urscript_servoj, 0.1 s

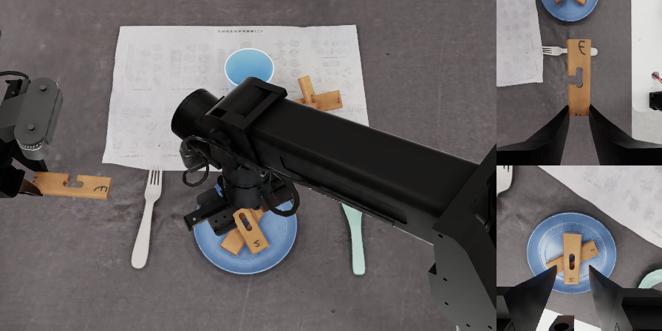R joints 49 116 91 -65 1 19, 252 -21 50, -1 -1 -100, 48 -88 0, 45. L joints -9 88 81 -83 11 87, 257 236 159, -3 -19 -98, -100 9 1, 27. Camera -7 -15 712, 45 -1 -89, -1 -100 1
servoj([0.8472, 2.0211, 1.5808, -1.1378, 0.0100, 0.3394]) # right
rq_move(125) # right
servoj([-0.1581, 1.5398, 1.4196, -1.4474, 0.1878, 1.5185]) # left
rq_move(177) # left

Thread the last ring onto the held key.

rq_move(121) # right
servoj([-0.1613, 1.5347, 1.4176, -1.4416, 0.1956, 1.5130]) # left
rq_move(253) # left
